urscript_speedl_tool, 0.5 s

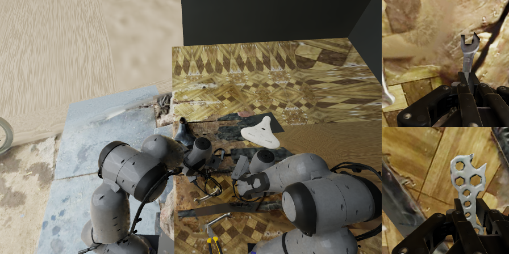R 290 1177 402, 1 100 -2, 48 1 88, 26. L 36 1196 479, 1 100 0, -41 1 91, 10. Camera 1214, -2 83 55, 100 2 0

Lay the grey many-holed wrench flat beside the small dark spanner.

speedl(in_tool([0.001, 0.001, -0.002, 0.00, 0.01, 0.00]), a=5) # right
rq_move(254) # right
speedl(in_tool([0.000, -0.001, 0.001, 0.00, 0.01, 0.00]), a=5) # left
rq_move(179) # left
